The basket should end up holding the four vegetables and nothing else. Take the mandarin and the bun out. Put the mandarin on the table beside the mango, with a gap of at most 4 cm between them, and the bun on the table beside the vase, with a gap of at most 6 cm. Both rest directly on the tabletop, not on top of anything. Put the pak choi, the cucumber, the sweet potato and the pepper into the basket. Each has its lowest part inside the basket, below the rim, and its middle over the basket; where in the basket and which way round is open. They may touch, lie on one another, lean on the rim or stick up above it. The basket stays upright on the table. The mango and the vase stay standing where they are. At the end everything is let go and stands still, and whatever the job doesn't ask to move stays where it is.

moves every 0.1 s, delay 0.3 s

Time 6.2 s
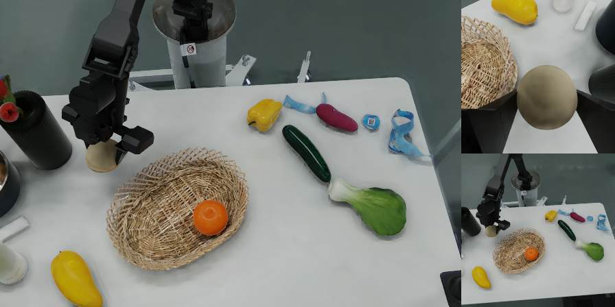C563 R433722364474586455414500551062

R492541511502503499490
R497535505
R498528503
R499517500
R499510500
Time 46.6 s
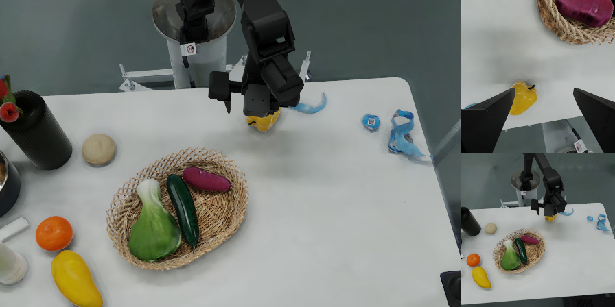C563 R513719390485598487402487514080

R517511521492521497500
R515510519493519497500
R511508514496514498500
R507505509497509498500
R503502504498504499500
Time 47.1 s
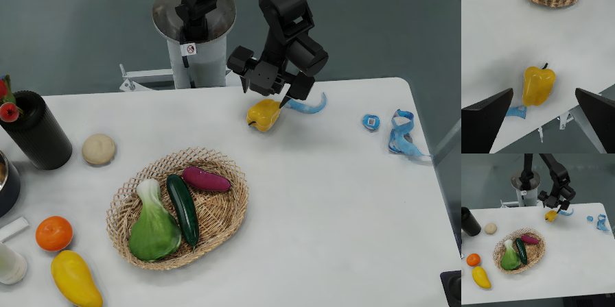C563 R521724401483597481413495549084

R500501502
hold
hold
hold
hold
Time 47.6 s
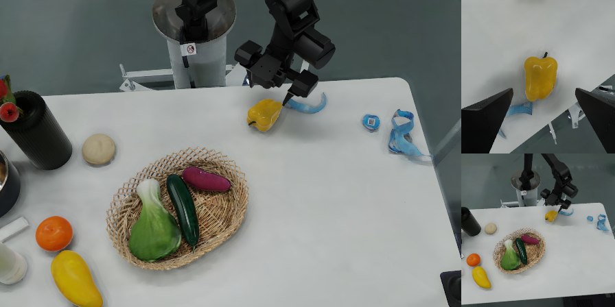C563 R524726404483596479419499559084

R500508498
R499515497
R497528494
R495536492500501499500
R495535492
R496530494
R497520495
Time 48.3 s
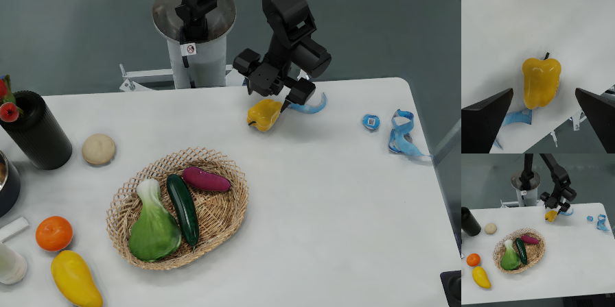C563 R522735402483596478419499559084

R499514497
R500506498500500500460
R500503500501500500460
R500500500500500500460
R500500500500500500460
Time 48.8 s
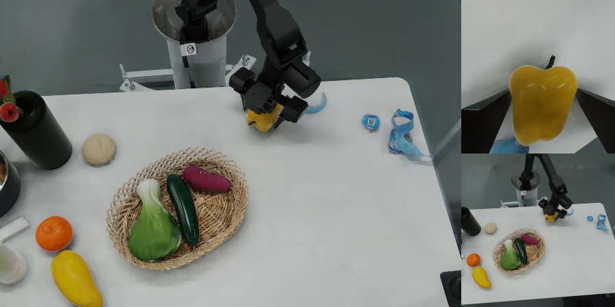C563 R521745400483596479420499559069

R500500500500500500460
R500500499500500500460
R500495500
R501488500
R500475500
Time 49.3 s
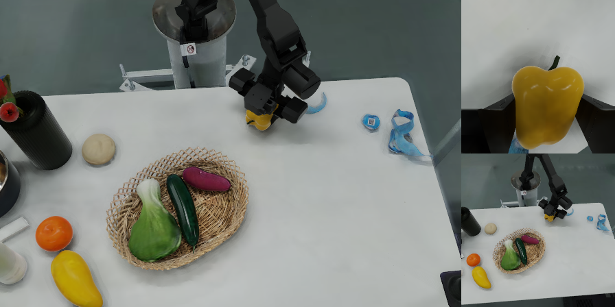C563 R521745400483596479419499559053

R501465500
R501467499
R500475500
R500487499
R500496500
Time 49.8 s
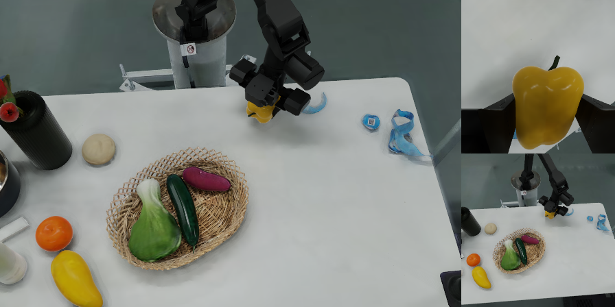C563 R521734399483596479419499559053

hold
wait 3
R498497496501497500490
R497493491501495500490
R494484481502489498490
R491478474503485497490
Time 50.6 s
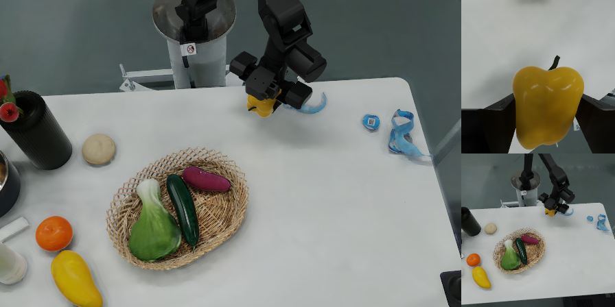C563 R521730399484596479419499558053

R488474466503480497490
R487475462502478497490
R486481458500476497490
R485487457499475497490
R483494455497475497490
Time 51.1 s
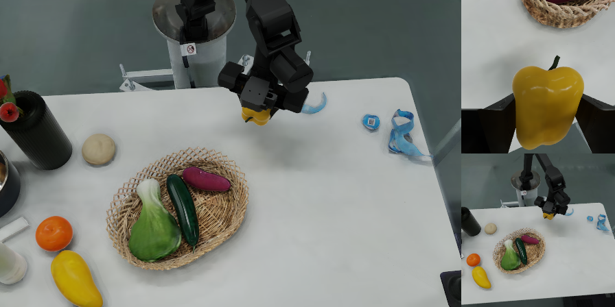C563 R515719385493598480406501534053

R483497454496475497490
R484499453494474498490
R484500453493472499490
R485504457491471500490
R486507460490470500490
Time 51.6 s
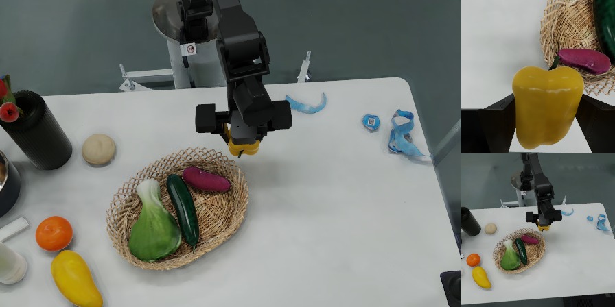C563 R507717365506597476400505495053

R487513465489470502490
R489517468488469502490
R491519471487471503490
R492520472487472503490
R493521479490479503490
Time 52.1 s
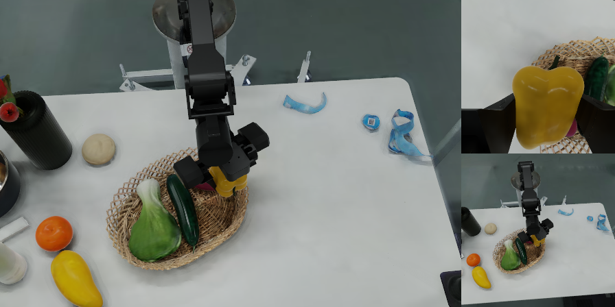C563 R499722343521592467419498442053

R495520485492484502490
R497520493496492501490
R499517497498497500490
R500512499
R499508499
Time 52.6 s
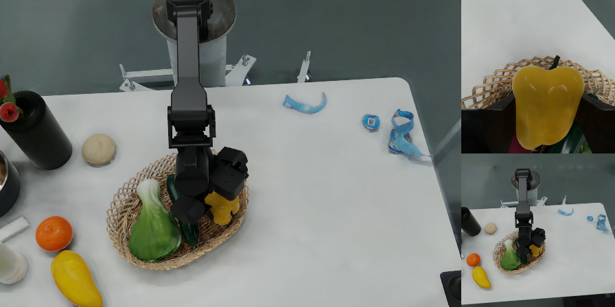C563 R496732334530588462442485420053

R500505501501500500529
R500501500500500500529
R500500500500500500527
R500500500500500500507
hold
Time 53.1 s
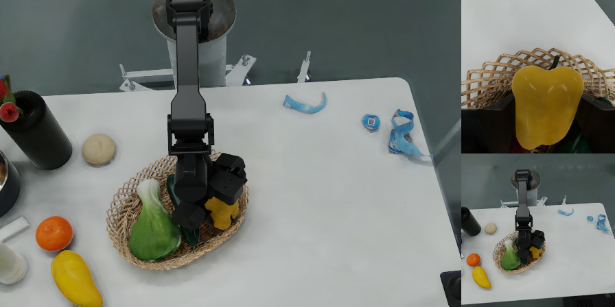C563 R495737334530587462443484419075

hold
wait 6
R499494501
R498489502
R496477506
R496470511
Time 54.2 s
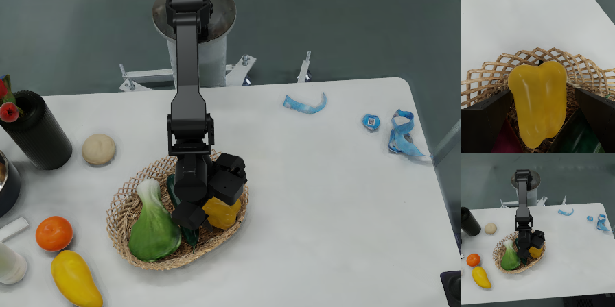C563 R495736334530587462443484419082

R495462522
R495459532
R497463540
R498466542
R498477533
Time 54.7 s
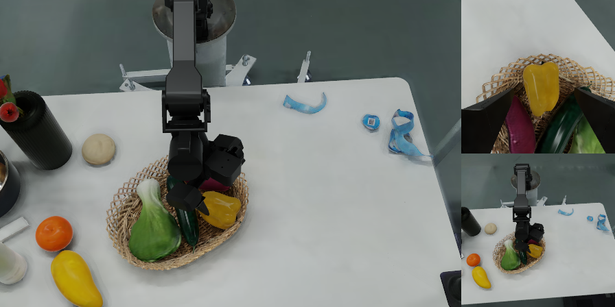C563 R494723341530587462443484419082

R499484522
R499493510
R500498504
hold
hold
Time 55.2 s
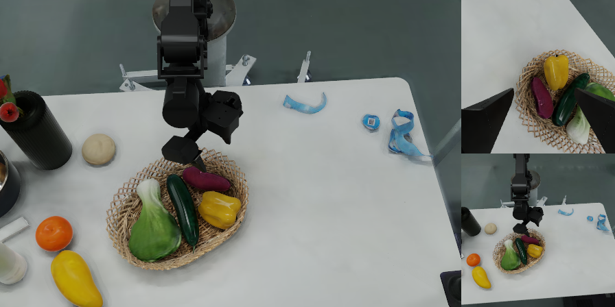C563 R493709356530587461443484419082

hold
hold
hold
hold
hold
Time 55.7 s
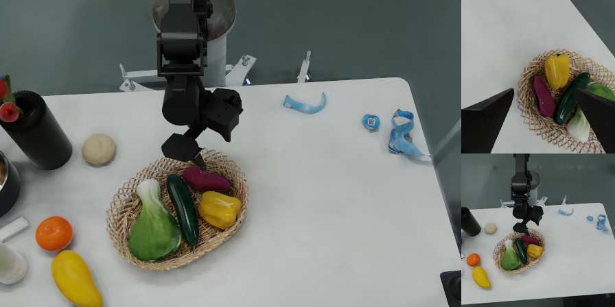C563 R493709356530587462443484419082

hold
hold
hold
hold
hold
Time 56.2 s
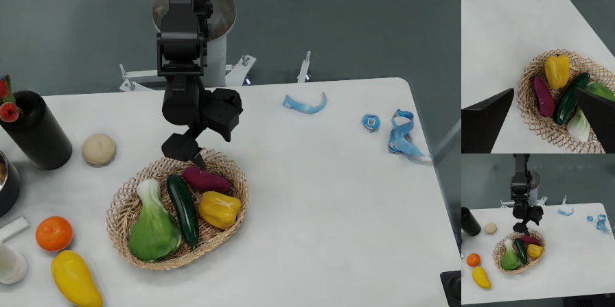C563 R493709356530587462443484419082

hold
hold
hold
hold
hold
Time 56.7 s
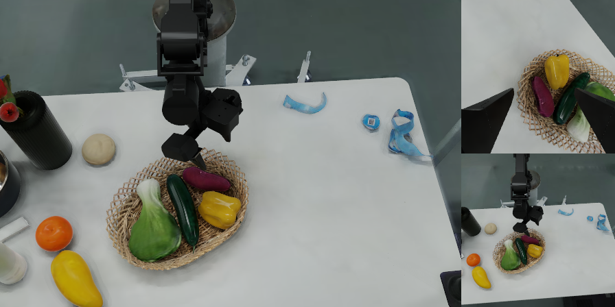C563 R493709356530587462443484419082

done
